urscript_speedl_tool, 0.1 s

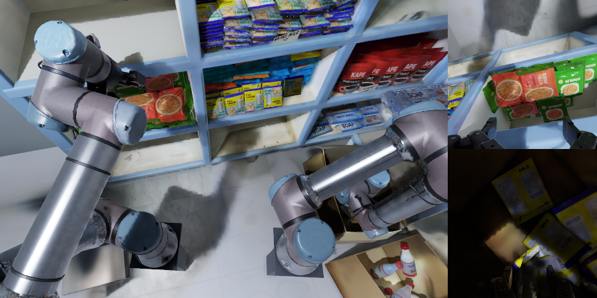R 620 1225 400, 17 99 3, -76 11 64, 49. L -292 594 545, 1 88 48, -100 -1 4, 88. Camera 1346, 0 87 49, 100 0 0

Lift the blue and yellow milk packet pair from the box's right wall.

speedl(in_tool([-0.001, 0.008, -0.007, -0.09, 0.01, -0.03]), a=5) # right
rq_move(111) # right
speedl(in_tool([0.000, 0.000, 0.000, 0.00, 0.00, 0.00]), a=5) # left
rq_move(0) # left
